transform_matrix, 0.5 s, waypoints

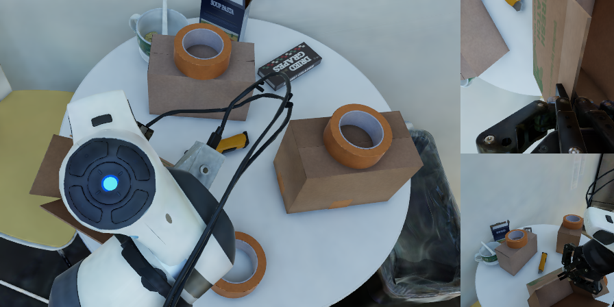R 489 245 218, 52 5 -85, -76 49 -44, 3. Camera 152 183 824, 50 -14 -85, -7 -99 12
matrix: -0.395 -0.756 0.522 0.489 -0.871 0.489 0.049 0.245 -0.292 -0.435 -0.852 0.218; gripper: 0.003

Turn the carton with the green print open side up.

matrix: -0.396 -0.756 0.521 0.491 -0.871 0.488 0.046 0.247 -0.289 -0.435 -0.852 0.216; gripper: 0.000
